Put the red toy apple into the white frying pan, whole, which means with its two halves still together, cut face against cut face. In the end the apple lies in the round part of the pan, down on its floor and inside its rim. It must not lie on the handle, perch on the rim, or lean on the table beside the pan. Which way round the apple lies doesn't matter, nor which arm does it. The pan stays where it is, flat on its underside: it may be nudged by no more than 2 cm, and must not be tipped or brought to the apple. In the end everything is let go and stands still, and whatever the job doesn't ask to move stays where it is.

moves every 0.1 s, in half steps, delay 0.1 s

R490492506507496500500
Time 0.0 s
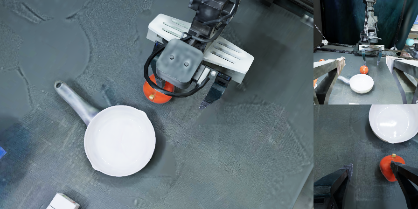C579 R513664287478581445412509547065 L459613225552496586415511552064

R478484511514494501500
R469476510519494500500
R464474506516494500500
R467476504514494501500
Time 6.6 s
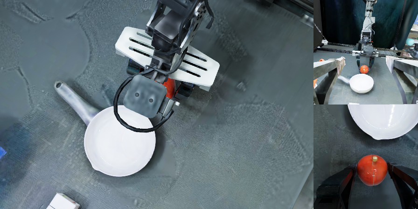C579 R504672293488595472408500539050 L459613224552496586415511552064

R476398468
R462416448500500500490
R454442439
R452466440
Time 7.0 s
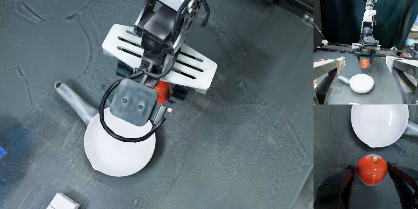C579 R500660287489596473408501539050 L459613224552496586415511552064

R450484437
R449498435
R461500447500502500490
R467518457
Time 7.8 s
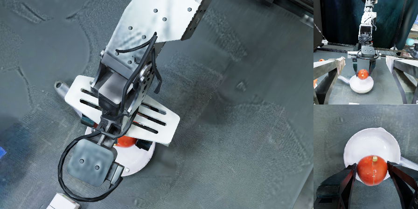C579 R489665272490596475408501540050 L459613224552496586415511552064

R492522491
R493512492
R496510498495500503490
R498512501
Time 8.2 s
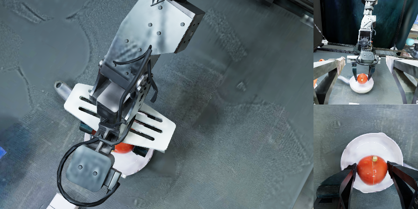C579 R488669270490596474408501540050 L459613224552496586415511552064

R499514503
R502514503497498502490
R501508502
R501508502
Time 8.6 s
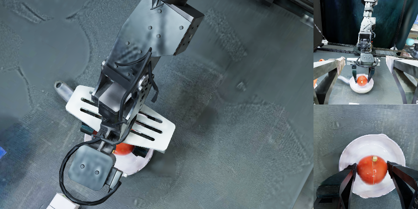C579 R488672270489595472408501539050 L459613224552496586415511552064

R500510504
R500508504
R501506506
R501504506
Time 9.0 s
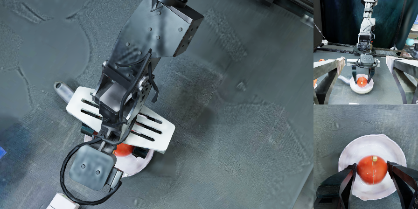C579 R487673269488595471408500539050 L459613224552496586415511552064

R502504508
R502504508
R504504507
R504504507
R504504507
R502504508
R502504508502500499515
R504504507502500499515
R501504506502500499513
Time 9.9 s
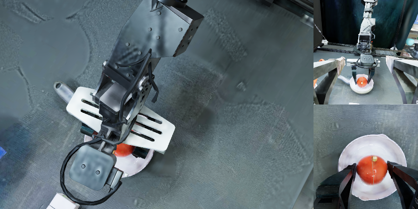C579 R487673269488595471408501539057 L459613224552496586415511552064

R501500506
R500498504
R502496503
R503496505
R500472500495500503500
R497450495490500506500
R499412498486502508500
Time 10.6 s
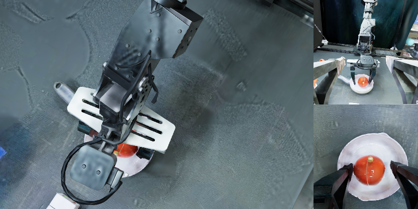C579 R488673269488595471408501539063 L459613224552496586415511552064

R504386507486502508500
R510386517491500508500
R514400527494500506500
R512434521
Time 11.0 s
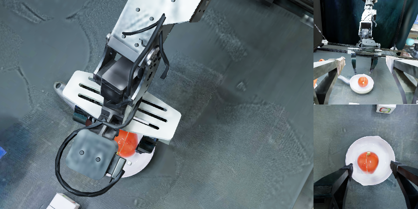C579 R488657270484593465408499539063 L459613224552496586415511552064

R507464512
R504486507
R503490505
R501490506
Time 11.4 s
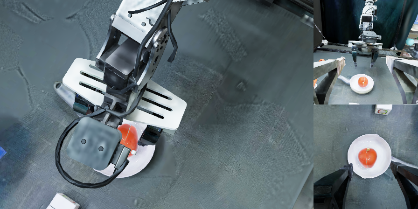C579 R489652272484592465408498539063 L459613224552496586415511552064

R502488503
R502488503
R500488504
R502488503
R502488503
R500488504
R500488504
R502488503
R502488503
R500488504
R502488503
R500488504
R502488503
R502488503
R502488503
R502488503
R502488503
R501492502
R500494500
hold
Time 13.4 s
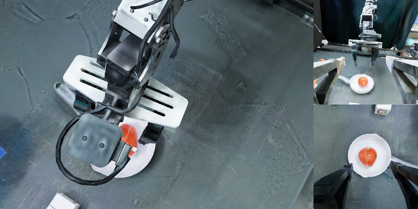C579 R489651272483592464408498539063 L459613224552496586415511552064

hold
hold
R498496501
hold
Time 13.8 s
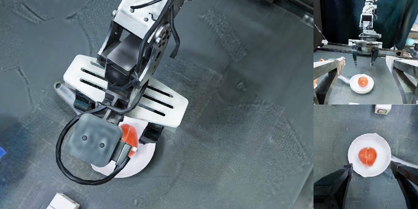C579 R489651272483592464408498539063 L459613224552496586415511552064

hold
hold
hold
hold
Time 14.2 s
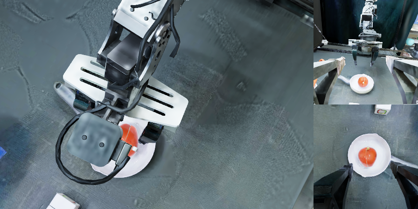C579 R489651272483592464408498540063 L459613224552496586415511552064

hold
hold
hold
hold
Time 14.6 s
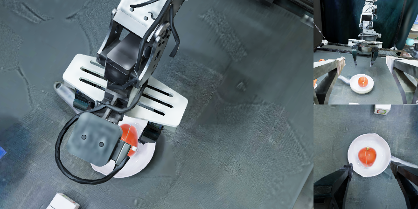C579 R489651272483592464408498540063 L459613224552496586415511552064

done
